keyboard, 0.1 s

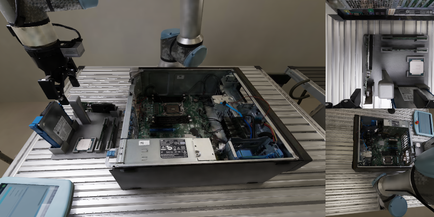R -295 316 361, 0 100 0, 5 0 -100, 87. Camera 477, 2 72 70, 100 -3 0

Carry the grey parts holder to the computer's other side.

> r16
